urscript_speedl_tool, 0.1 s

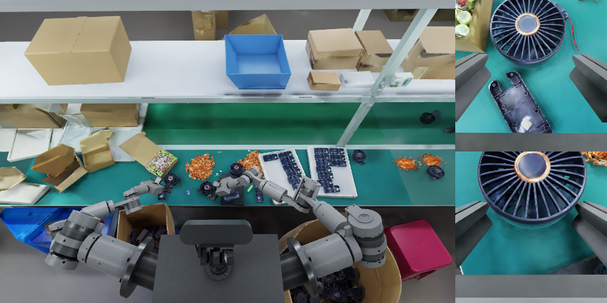R -108 1415 634, -53 82 22, 38 0 92, 73. L -383 1380 660, 25 82 51, 90 0 -45, 73. Camera 1439, -1 84 54, 100 1 0

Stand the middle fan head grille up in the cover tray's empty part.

speedl(in_tool([0.057, -0.013, -0.058, 0.00, 0.00, 0.00]), a=5) # right
rq_move(23) # right
speedl(in_tool([0.000, 0.000, 0.000, 0.00, 0.00, 0.00]), a=5) # left
rq_move(0) # left
